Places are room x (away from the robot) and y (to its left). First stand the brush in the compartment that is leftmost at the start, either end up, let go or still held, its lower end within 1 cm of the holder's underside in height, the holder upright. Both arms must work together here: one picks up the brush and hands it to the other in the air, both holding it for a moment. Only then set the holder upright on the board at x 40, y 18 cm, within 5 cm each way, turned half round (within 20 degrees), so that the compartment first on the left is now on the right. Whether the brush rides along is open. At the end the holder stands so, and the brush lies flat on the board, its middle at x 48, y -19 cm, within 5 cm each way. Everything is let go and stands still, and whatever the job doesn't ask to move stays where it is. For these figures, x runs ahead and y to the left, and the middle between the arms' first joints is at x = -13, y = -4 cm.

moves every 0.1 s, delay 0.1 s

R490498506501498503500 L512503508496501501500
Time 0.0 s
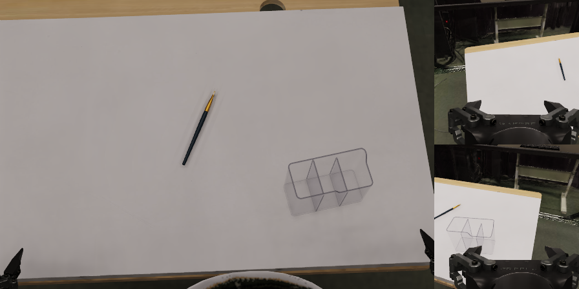C568 R579743323475559577595499532103e586697176 L415745316518558579597501477103e434710173

R480496511502497506500 L525506516492501502500
R482497510502497506500 L525500516495502502500e421465502
R482497510502497506500e515500508 L527507510493504503500
R479497513503497507500e519499510 L529509514491503503500
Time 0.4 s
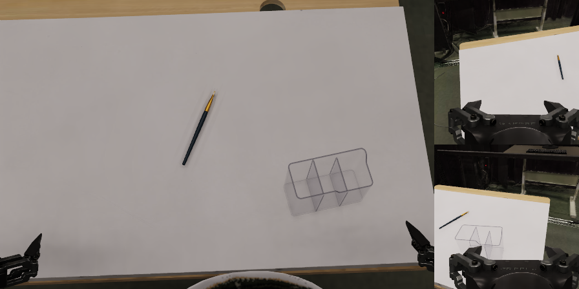C568 R572742327468555577594506535103e588700179 L422746322517565575597502477103e413702177

R476498513502496507500 L535509515490504503500e396450573
R485499508501497504500 L523506509494503502500e440469555
R485497509502498504500 L521505511494503502500
R479496512503497507500e514504512 L526507515491502503500
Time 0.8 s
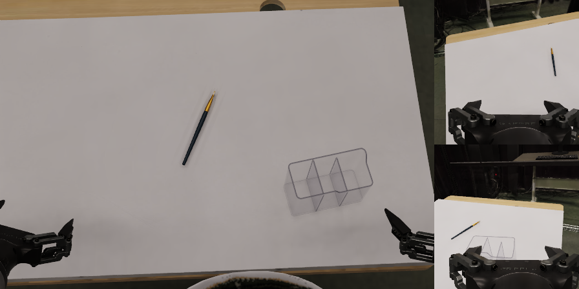C568 R564741331460550577591512539103e593701183 L432749328517573566597501474103e378685199

R476495515503496508500e518504516 L529504521493503504500e465491591
R487500508501497504500 L517502514496502502500
R486498509502498505460 L515503516496501503460
R479497512502497507460 L524509517492501503460e497510569
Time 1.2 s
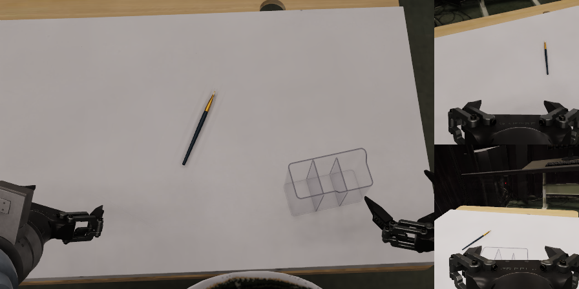C568 R557739335453544577588519544098e598703187 L442751334516580558596501472098e367684227

R475496514502496508460e512509519 L529508524492502504460e500504584
R485497509502497504462e514501513 L518505520495502504460e501498562
R486499509502498504474 L519508520494502504464e507499562
R480497512502497507486 L522511521492502503477
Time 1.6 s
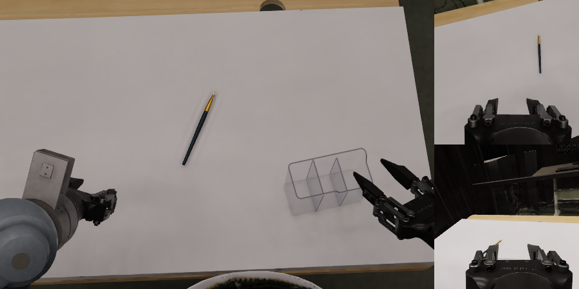C568 R549738340446537576584525548044e601707193 L451755339514586549595501470042e367686250

R476496514502496508500 L525513523492502503491
R485497509502498504500 L513508517496500503500
R485497509502498504500e506506513 L513509515495500503500
R480496512502497507500e505510518 L521516515492501503500e520496546
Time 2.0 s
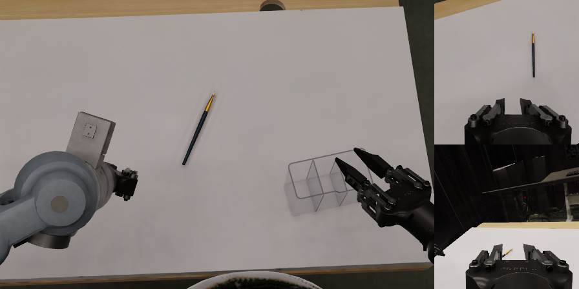C568 R541736344440530574580531552035e601712199 L460760346512591539595501468026e373688271

R477497514503496507500 L524516521492502503500
R485499509502497505500 L511511515495500502500
R485498509501497505500 L512511515495500502500
R481496512502497506500 L519515514493501503500e525486540
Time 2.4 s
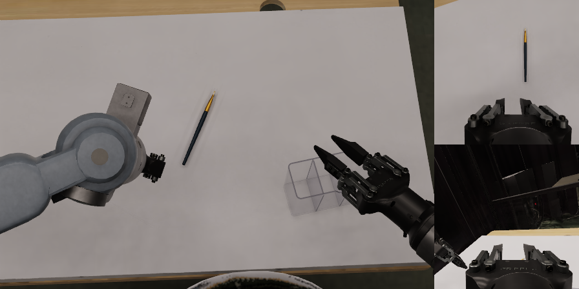C568 R533735348434522572574536557035e601716205 L468765351510595529594500466026e381687288

R480496512503497506500 L519513518494501503500
R484498509502498505500 L511511517495500503500
R488498508501498504500 L509511512495500502500e520483525
R489498506501498504500 L509508510496500502500e517482522
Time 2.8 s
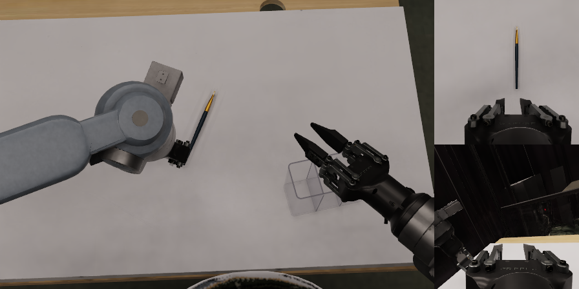C568 R526734352430515570569539560035e599721211 L476771356508598520593500464026e391683301

R492498506501499503500 L506505510497500502500
R493499504501499503500 L505505507
R494498503 L503505505498500501500
R495500503 L504504503e511479514
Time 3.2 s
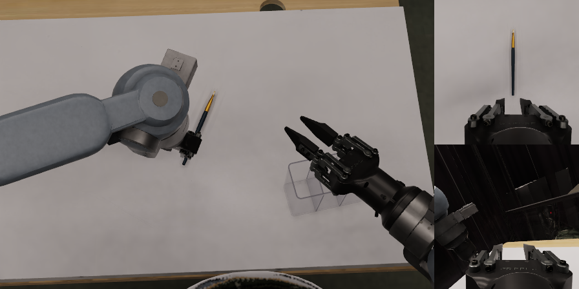C568 R523733354429511569567541562035e598724214 L479773359507598516593500464026e396678307

R495499503500499501500 L504502505499500501500e511477514
R496500503500499502500 L501502506
R496499502 L502503504498500501500
R496499502 L502503503e510483510
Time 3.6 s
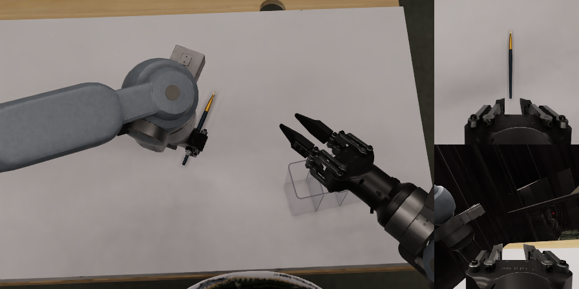C568 R521733355428510568565542563035e597725215 L481774361506599514593500463026e400672312

R497499501 L501501503e507483508
L498499503
hold
hold
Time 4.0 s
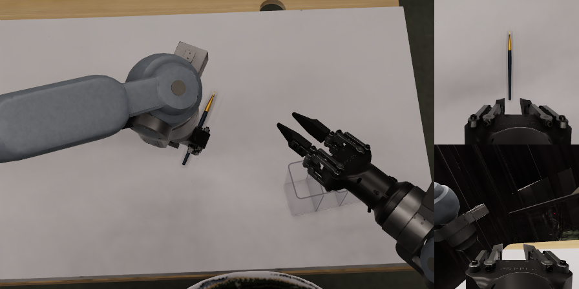C568 R520733355427510568565543563035e596725216 L482775361505599513593500463026e403669314

hold
L503507510
L507512521
L508517528e525497514
L507518531e528494515
L501511524
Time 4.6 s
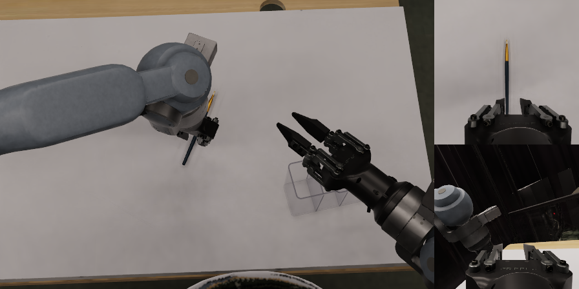C568 R520733355428510568565543563035e596725216 L486780369506599512593499463026e409669318

L499511517
L502515513e518495508
L501517507e517491508
L497512506
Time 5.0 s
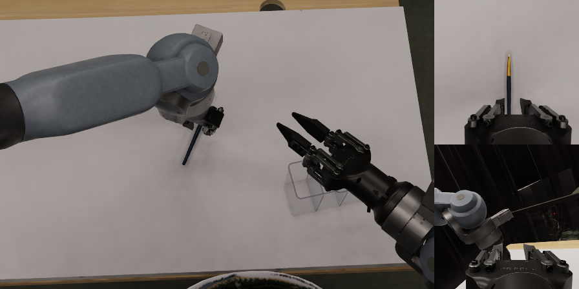C568 R520733355428510568565543563035e596725216 L487786375506599512593499463026e416668321

L497509503
L499508500
L499505499500500500473e507491504
L499504498500500500474e507491504
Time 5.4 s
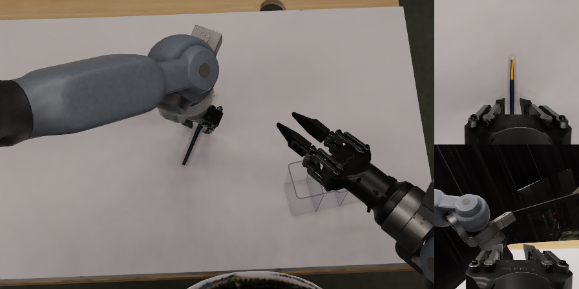C568 R520733355428510568565543563035e596725216 L487788377505599514593500464020e419667322

L500500500500500500485
L500500500500500500494
L500501499500500500494
L500501499500500500494
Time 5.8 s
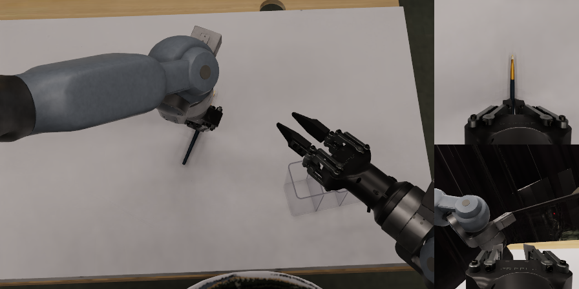C568 R520733355428510568565543563035e596725216 L487788377506599514593500464006e419665323

hold
L500493499502501498494
L500486499503502496494
L501480500506503493494
L505477500509504491494e477478492
L505479496510506490494e474478489
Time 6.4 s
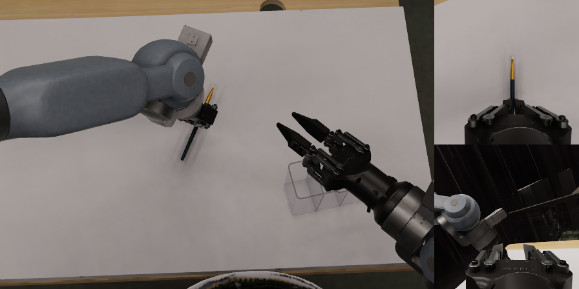C568 R520733355428510568565543563035e596725216 L487783377513597521592496461006e412662320

L504479496512507489494
L502482494511506488494
L504482493511507488494
L504480495512507487494
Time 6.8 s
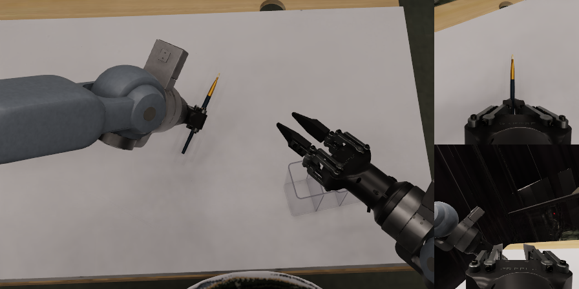C568 R520733355428510568565543563035e596725216 L488774377531588536587489452006e400657313

L503481495512506487494
L503482495511506488494
L503483494511506488494
L502482496512506488494e477512477
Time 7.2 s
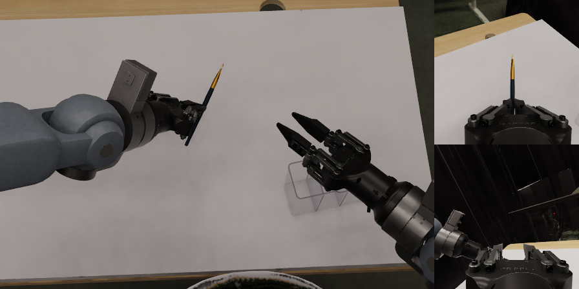C568 R520733355428510568565543563035e596725216 L490765377551572547579483441006e388658304

L501484495511506488494e480514478
L502482497511505487494
L502481499512505488494
L500482499512506488494
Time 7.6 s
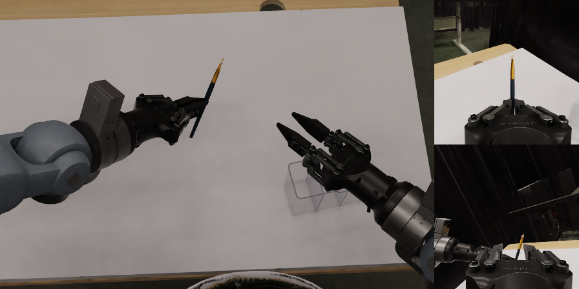C568 R520733355428510568565543563035e596725216 L491757376567552554570481431006e381663296

L499483499512506488494
L497486501510504490494
L499487501509504491494
L499493502505502495494e497511494
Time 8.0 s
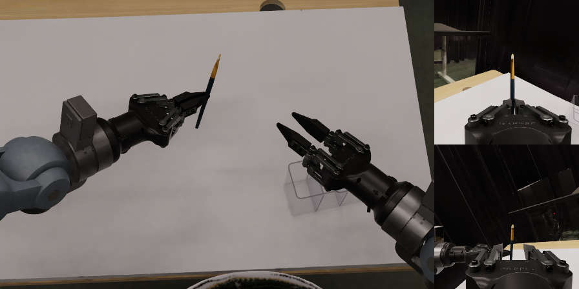C568 R520733355428510568565543563035e596725216 L492749375578530554561482422006e379667292

L497501502e498507495
hold
hold
hold
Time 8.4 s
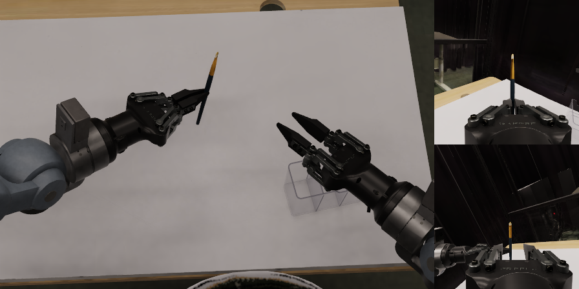C568 R520733355428510568565543563035e596726217 L492748376579527555560483422006e378669291

R490502511
R479503521
R481502518
R481502518
R478504522
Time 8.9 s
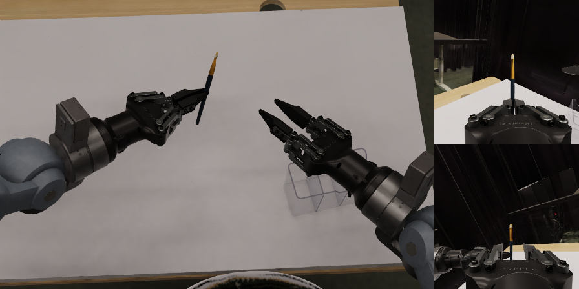C568 R513733362428510568565543563035e593730224 L492748376579527555560483422006e378669291

R474503525500499501500
R485502516
R485503516
R479504521
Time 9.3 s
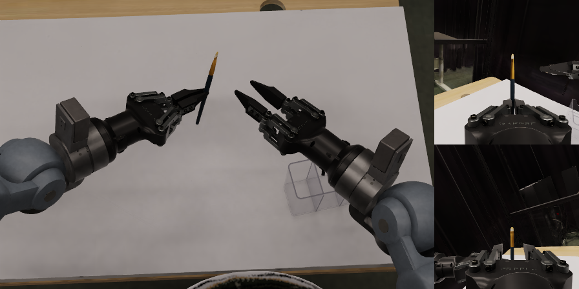C568 R505734370427509568564543563035e587735233 L492748376579527555560483422006e378669291

R479503519
R483503518
R482504519
R484502515
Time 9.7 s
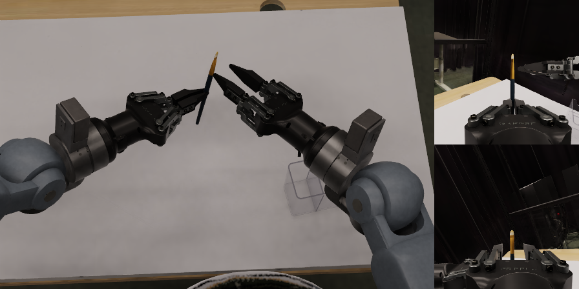C568 R496735378427509568564543563035e582738241 L492748376579527555560483422006e378669291

R490503510e502500515
R496502505500500500465e506498508
R499502501500499500465
R501501500500500500478
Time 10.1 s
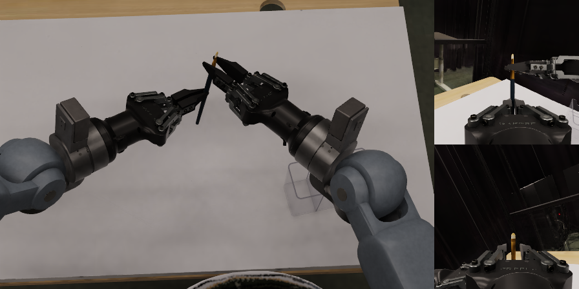C568 R492736381427509568564543563015e581738246 L492748376579527555560483422006e378669291

R501500500500500500494
R501500500500500500494
R501500500500500500494
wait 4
L500500500501500500529
L500500500501500500529
L500500500500500500523
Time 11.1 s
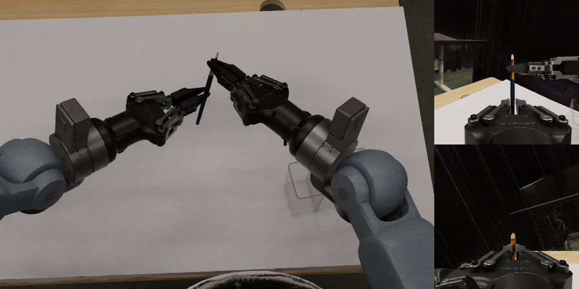C568 R493736381427509568564543564007e581738246 L492748376579526555560484421019e378669291

L500500500500500500507
hold
hold
hold
